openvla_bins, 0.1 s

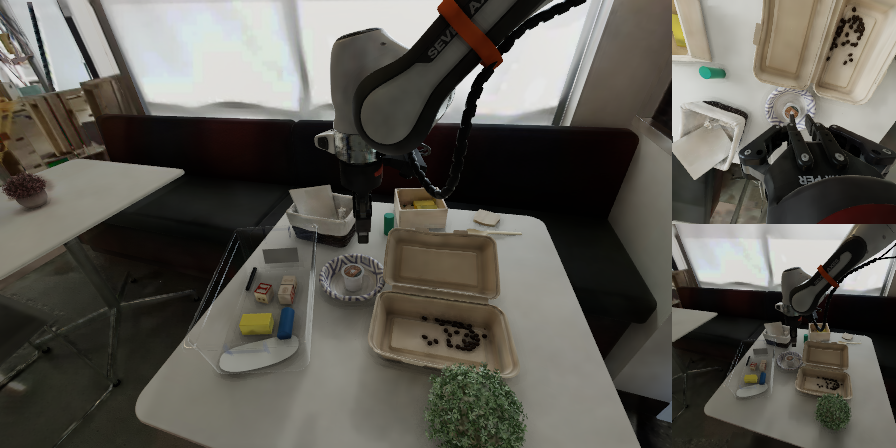R 54 20 619, 7 82 57, -3 57 -82, 23. Camera 518, -7 -83 -56

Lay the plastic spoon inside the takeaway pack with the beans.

138 125 132 128 128 128 71
